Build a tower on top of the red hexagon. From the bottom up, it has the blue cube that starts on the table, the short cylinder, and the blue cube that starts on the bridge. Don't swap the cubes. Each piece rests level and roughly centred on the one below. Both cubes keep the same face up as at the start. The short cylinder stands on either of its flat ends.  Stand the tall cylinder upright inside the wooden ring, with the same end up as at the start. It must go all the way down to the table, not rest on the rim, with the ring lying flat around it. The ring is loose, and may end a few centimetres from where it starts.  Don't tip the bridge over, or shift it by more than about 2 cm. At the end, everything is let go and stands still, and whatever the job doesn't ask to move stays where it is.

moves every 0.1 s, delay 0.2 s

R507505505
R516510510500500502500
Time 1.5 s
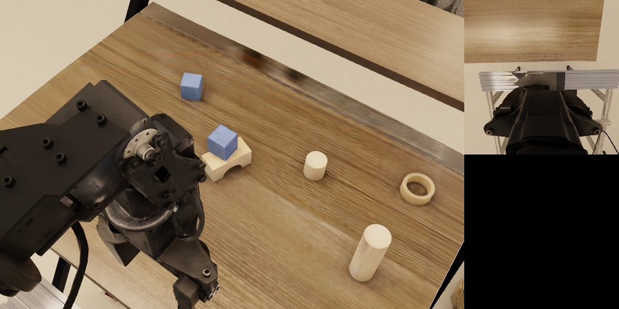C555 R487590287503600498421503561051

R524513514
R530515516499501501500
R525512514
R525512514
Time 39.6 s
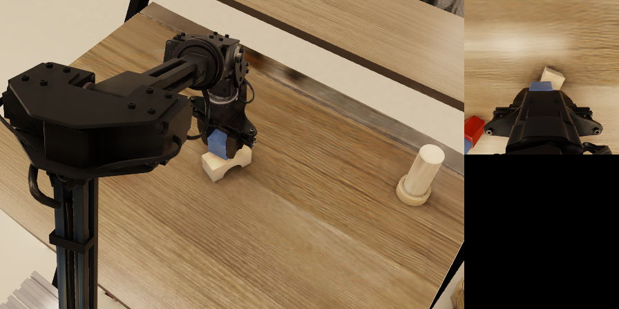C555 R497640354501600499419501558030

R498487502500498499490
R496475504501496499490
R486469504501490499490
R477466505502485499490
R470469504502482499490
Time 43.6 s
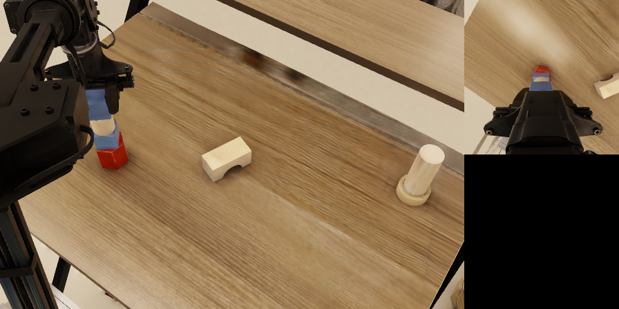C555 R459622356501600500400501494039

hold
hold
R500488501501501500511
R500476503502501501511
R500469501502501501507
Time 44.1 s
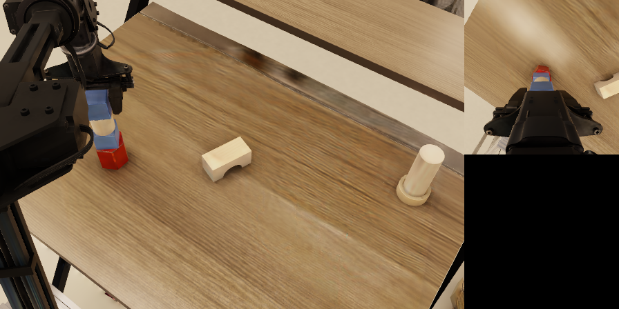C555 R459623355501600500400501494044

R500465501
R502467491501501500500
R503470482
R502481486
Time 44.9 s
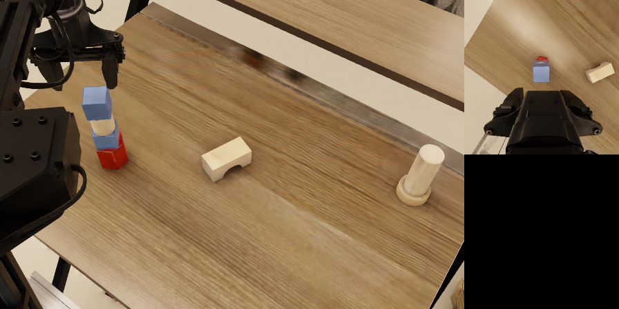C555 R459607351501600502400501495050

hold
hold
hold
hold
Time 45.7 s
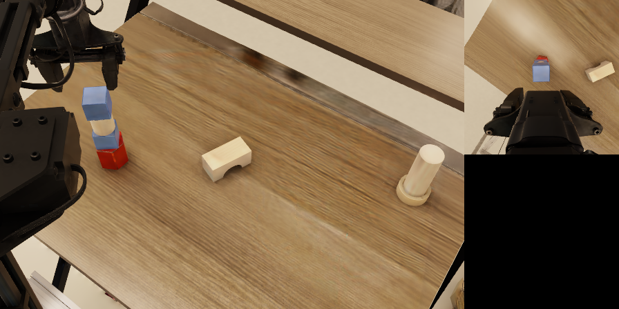C555 R459607351501600501400501495050

hold
hold
hold
hold
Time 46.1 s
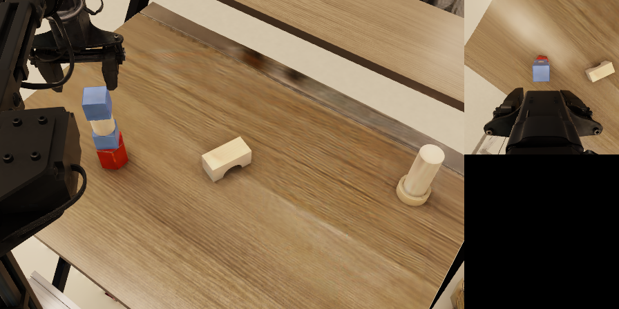C555 R459607351501600501400501495050

done
